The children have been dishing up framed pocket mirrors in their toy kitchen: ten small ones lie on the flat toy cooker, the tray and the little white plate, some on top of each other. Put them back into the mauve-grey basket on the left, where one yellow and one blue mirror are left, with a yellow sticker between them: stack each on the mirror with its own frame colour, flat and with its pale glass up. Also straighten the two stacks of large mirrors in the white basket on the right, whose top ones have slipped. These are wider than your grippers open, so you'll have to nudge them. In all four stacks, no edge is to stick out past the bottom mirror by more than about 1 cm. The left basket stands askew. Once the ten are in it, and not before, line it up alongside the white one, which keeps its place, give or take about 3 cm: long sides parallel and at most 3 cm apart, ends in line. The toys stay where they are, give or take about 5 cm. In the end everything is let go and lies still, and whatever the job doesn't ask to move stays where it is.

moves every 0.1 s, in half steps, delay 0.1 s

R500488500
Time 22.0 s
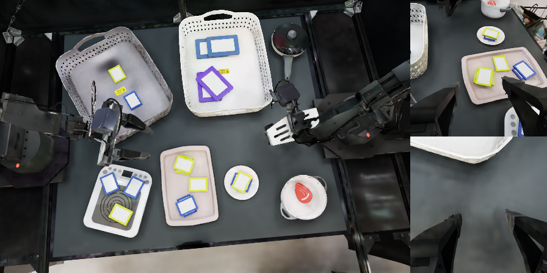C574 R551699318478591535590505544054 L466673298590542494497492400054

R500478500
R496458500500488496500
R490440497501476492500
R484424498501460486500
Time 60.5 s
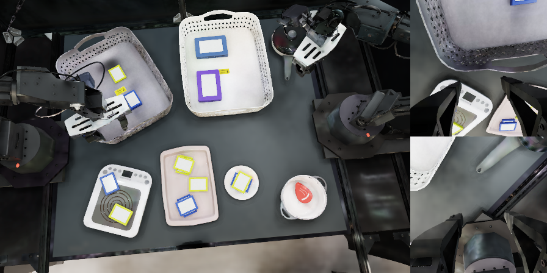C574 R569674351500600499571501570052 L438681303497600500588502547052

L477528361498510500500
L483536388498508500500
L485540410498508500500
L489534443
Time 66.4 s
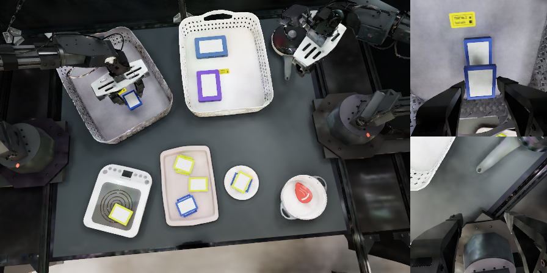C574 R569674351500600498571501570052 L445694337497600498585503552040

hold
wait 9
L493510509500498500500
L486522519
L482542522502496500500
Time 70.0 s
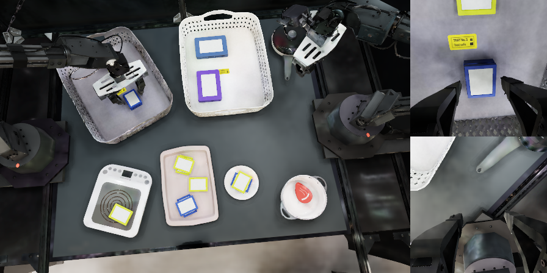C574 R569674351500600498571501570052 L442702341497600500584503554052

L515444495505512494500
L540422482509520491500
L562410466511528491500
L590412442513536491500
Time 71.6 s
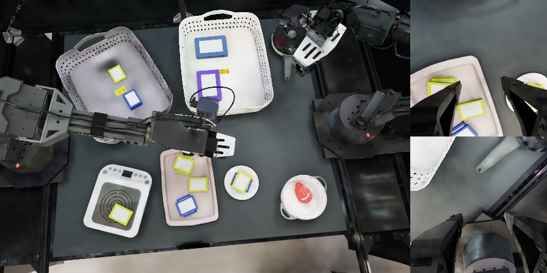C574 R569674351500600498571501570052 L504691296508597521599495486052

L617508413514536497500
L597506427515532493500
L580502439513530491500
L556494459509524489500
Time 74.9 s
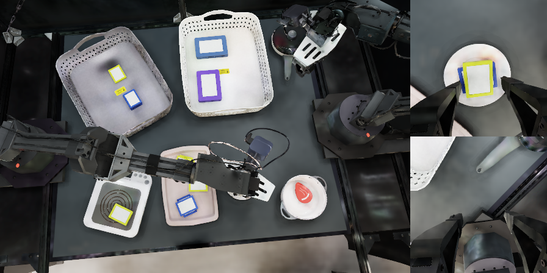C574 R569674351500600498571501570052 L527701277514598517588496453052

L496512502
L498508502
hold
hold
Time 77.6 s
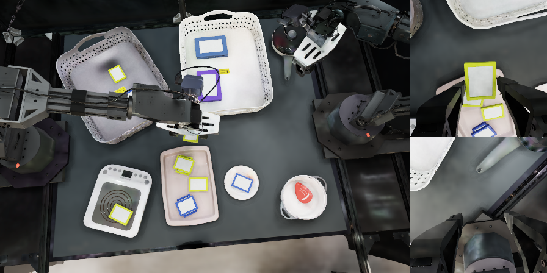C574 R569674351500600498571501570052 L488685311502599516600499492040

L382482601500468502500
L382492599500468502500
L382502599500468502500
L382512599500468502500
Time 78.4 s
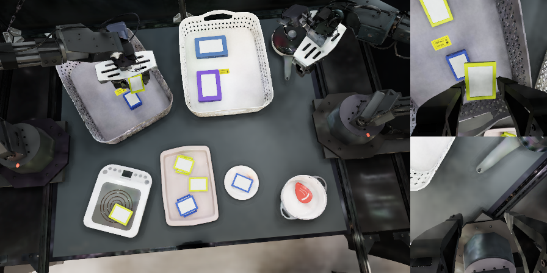C574 R569674351500600498571501570052 L447684347495599515595500531040

L411536570502472504500
L426536557500476504500
L452532536500480504500
L470528519500484504500
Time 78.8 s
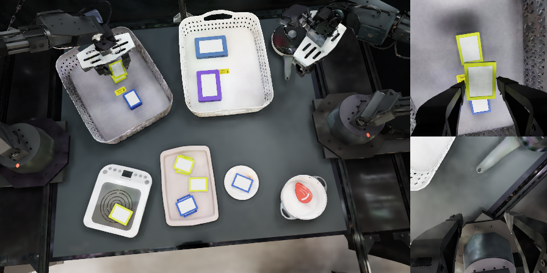C574 R569674351500600498571501570052 L433689360491598515588500547040

L483526504497492506500
L490520499
L492516495
L494514497
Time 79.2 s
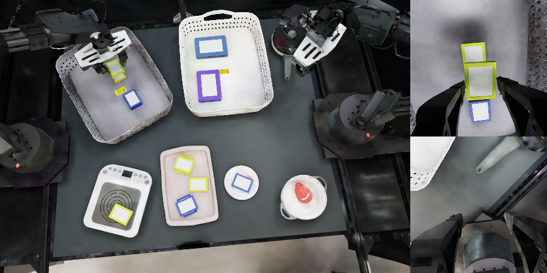C574 R569674351500600498571501570052 L431690361490598515586501551040

L494514497
L494514497
L494510497
L498506498
L498504498
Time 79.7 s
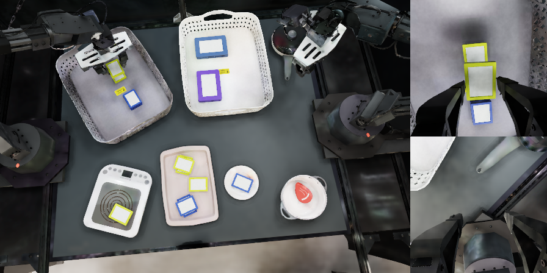C574 R569674351500600498571501570052 L430692361489598514586502551040

hold
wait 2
L493518507502498498500
L489534515
L486552519504494498500
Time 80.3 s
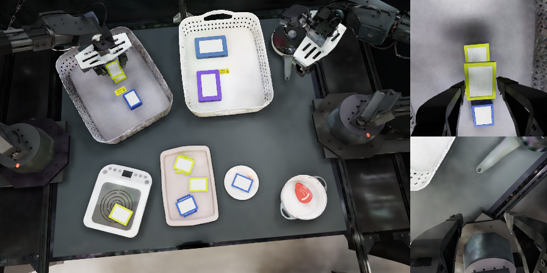C574 R569674351500600498571501570052 L429694362489598514586502551040

L488562519504492498500
L493548511502494498500
L497528506502496498500
L500510502
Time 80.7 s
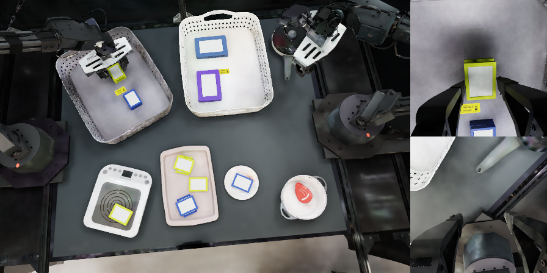C574 R569674351500600498571501570052 L427703364489598516584501555040

L500504500
hold
hold
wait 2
L502500500500500500514
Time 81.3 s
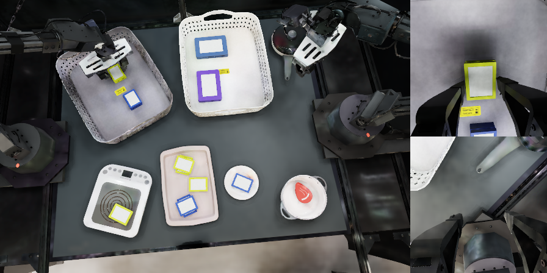C574 R569674351500600498571501570052 L427703364489598516583500556040

L502500500500500500513
L502500500500500500509
hold
hold
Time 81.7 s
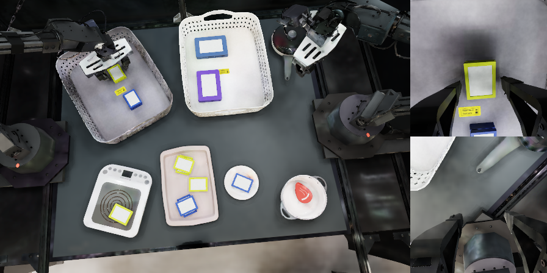C574 R569674351500600498571501570052 L427704364489598516583500556052

hold
L502490502
L504482504
L511462495500510500500
L517446486498520500500
L537434453496534500500
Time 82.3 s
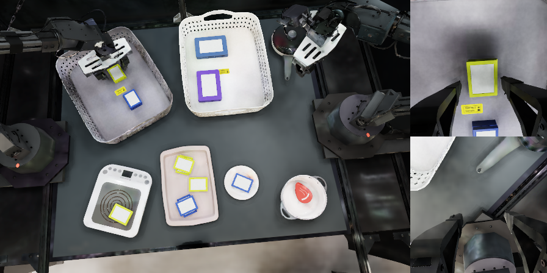C574 R569674351500600498571501570052 L427701363487598515584503554052

L554432423494544501500
L575432393494552501500
L582432375492556501500
L585436366490558501500
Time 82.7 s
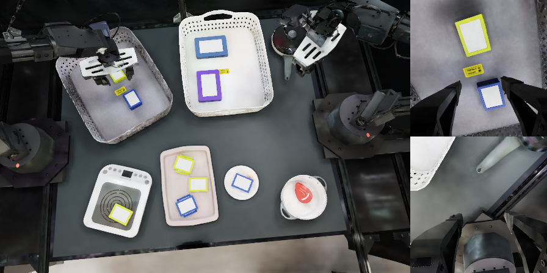C574 R569674351500600498571501570052 L435692349488598513595507530052

L588440364490560501500
L588452362492558499500
L588464358492558499500
L588484356490560499500
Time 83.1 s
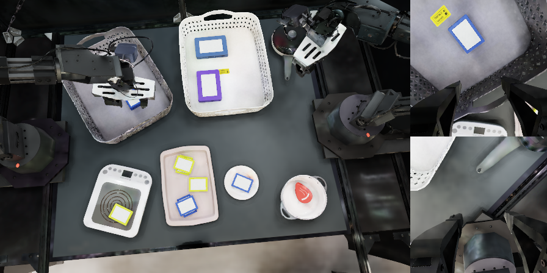C574 R569674351500600498571501570052 L450683325491599511599510494052

L589502354490560501500
L588514356490558501500
L587522354490558499500
L587526354490558499500
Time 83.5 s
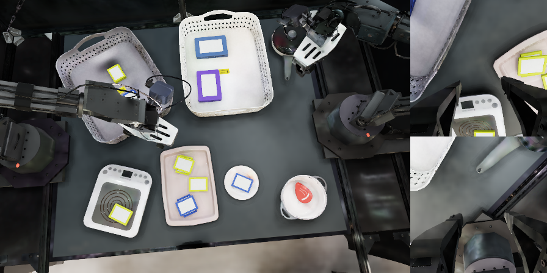C574 R569674351500600498571501570052 L464685301493599508591510459052

L587528354490560497500
L584528359492560497500
L581528365492558495500
L567526386492554495500
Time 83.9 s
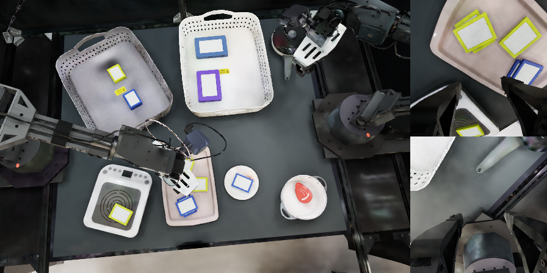C574 R569674351500600498571501570052 L478692277494600505570508429052

L557522405490550495500
L540514438492538495500
L528506459495530493500
L518496478497516494500
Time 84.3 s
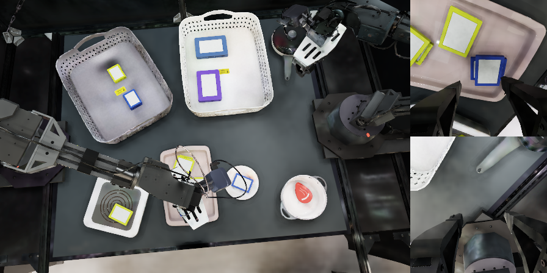C574 R569674351500600498571501570052 L486698263495600503547505412052

L513490485497508494500
L511486489496504496500
L509486489
L509484491
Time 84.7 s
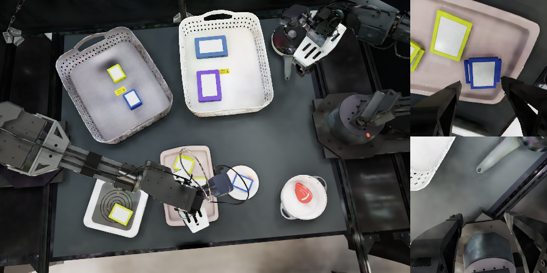C574 R569674351500600498571501570052 L487699262496600502544504410052

L509484493
L505488492
L503488494
L504488496
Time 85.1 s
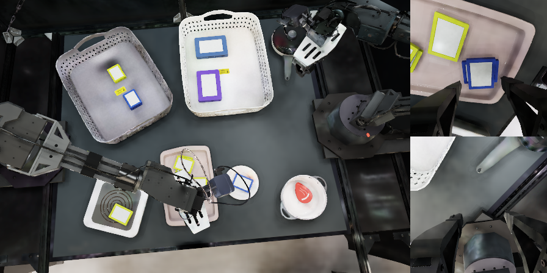C574 R569674351500600498571501570052 L487699261497600502543503410052

L502490496
L502492498
L502492498
L502494500
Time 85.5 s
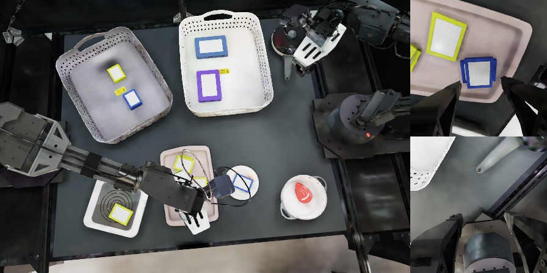C574 R569674351500600498571501570052 L488698261497600501543503410052

L502496502
hold
hold
hold
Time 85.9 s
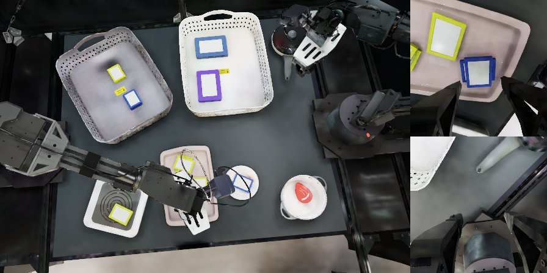C574 R569674351500600498571501570052 L488697261497600501543502410052

hold
L496510502
L494518499
L492532501
L490542503
L492538503502502502500
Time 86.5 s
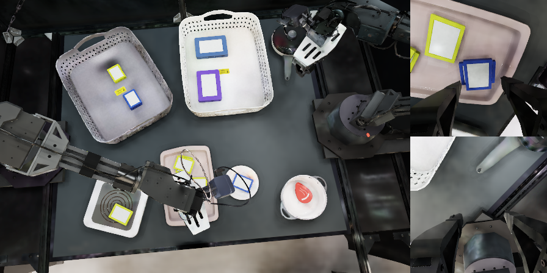C574 R569674351500600498571501570052 L488699260499600501543501409052

L490534501
L490528503
L488528503501500506500
L488526503501500506500
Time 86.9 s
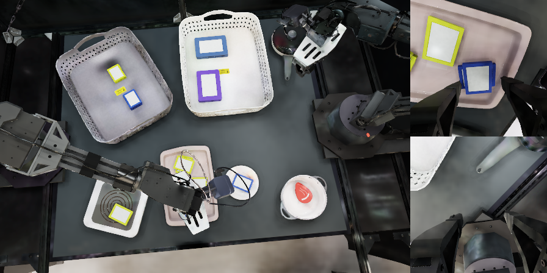C574 R569674351500600498571501570052 L488700260500600500542500409052

L490526503501500506500
L490524503503502506500
L490524503503500506500
L492518503
L494512501
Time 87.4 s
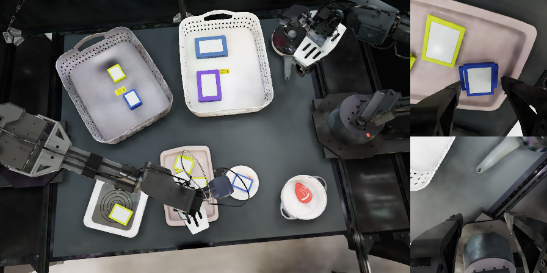C574 R569674351500600498571501570052 L488702261499600501542501409052

L496508500
L498504500
hold
hold
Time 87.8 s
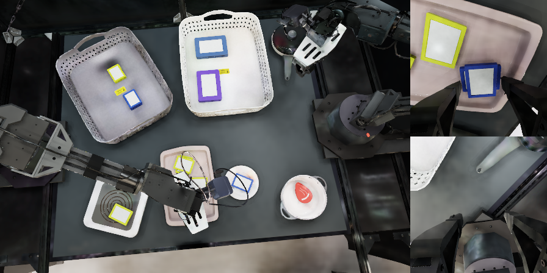C574 R569674351500600498571501570052 L487704261498600502542502409052

hold
L500500498500500500482
L500500498500500500482
L500500498498500500489
L500500498498500500494
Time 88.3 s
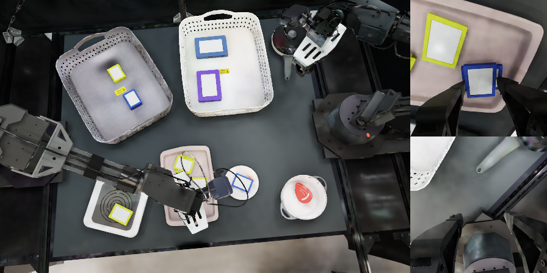C574 R569674351500600498571501570052 L487704261498600502541503409040

L500500498498500500494
L500500498500500500494
L502492498500500500504
L504482498
L497466508500488500500
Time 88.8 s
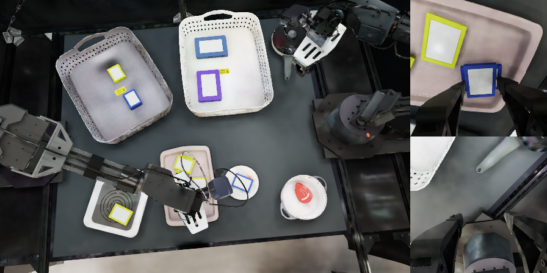C574 R569674351500600498571501570052 L487704261497600502542503409040

L494448518498476498500
L479434552498458496500
L464430585499446494500
L448434624501434494500
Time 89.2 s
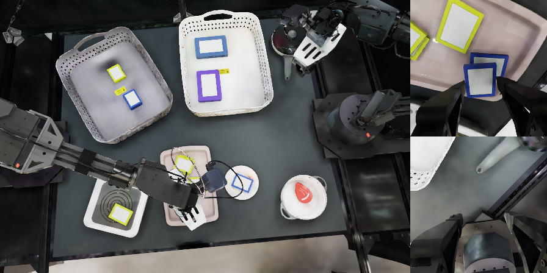C574 R569674351500600498571501570052 L483698264496600501556503417040

L438440641500428496500
L431444648500426496500
L427448650502428498500
L425454647502428498500
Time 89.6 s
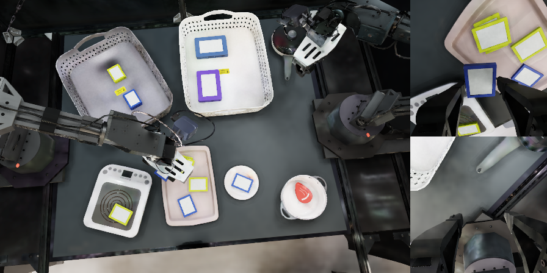C574 R569674351500600498571501570052 L472689287497600500586503449040

L423458647502428498500
L421470647502428498500
L419478649500428500500
L422502641500426500500
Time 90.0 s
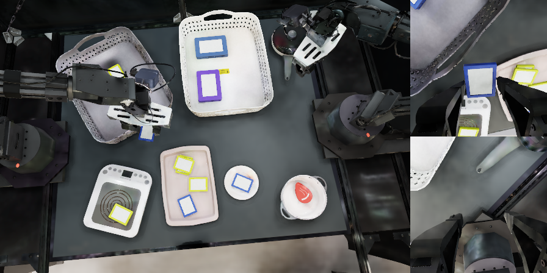C574 R569674351500600498571501570052 L459682312498600499600502491040

L425520633500426500500
L442540603500432500500
L456552576500438500500
L473546546500452502500
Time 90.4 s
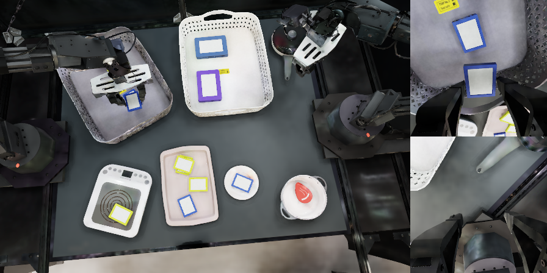C574 R569674351500600498571501570052 L448686333499600498594502535040

L481538530500464502500
L486522517500480504500
L491514509500490504500
L493508505
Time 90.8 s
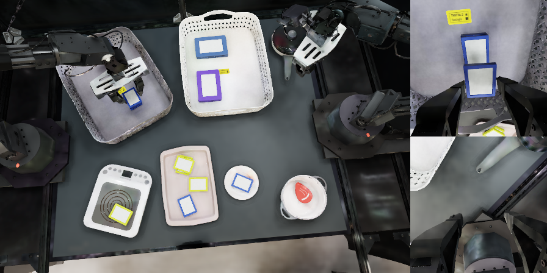C574 R569674351500600498571501570052 L446691337500600499586501552040

L491508505
L491506505
L493506505
L493506505
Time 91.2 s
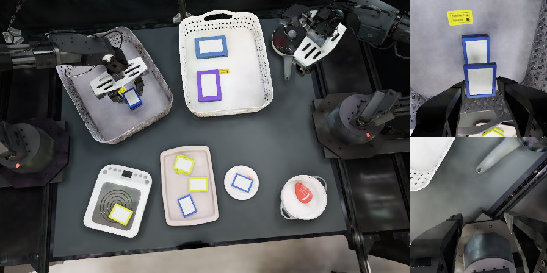C574 R569674351500600498571501570052 L445691337499600499585501552040

L496502504
hold
hold
hold
